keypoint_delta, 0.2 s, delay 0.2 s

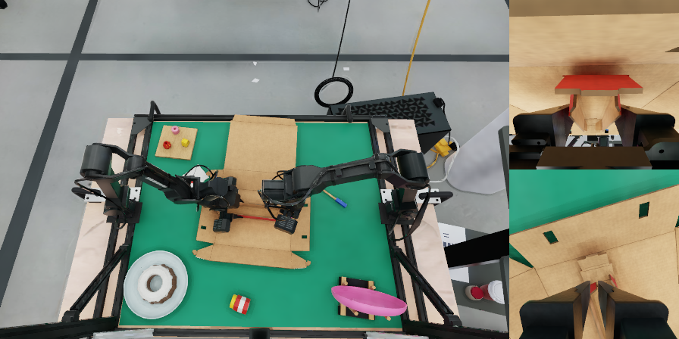R 109 944 271, -5 100 -3, -36 -5 -93, 7. L -55 997 287, 71 70 -7, 11 -1 99, 45. Camera 1012, -1 91 40, 100 1 0

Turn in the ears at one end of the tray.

R524499501487500487479498502 L499501500498502495499502504
